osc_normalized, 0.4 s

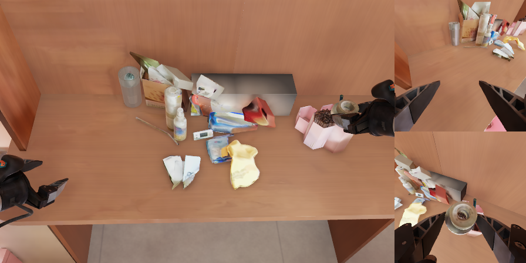R 535 -395 183, 67 35 -65, 46 -89 -1, 58. L 436 295 84, 66 -46 -59, -57 -82 0, 79. Camera 3 -6 849, 59 -5 -81, -3 -100 4

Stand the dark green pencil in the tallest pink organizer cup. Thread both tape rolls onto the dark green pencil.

[0.214, -0.055, 0.052, -0.005, -0.001, 0.013, 0.56, 0.000, 0.000, 0.000, 0.000, 0.000, 0.000, -1.00]
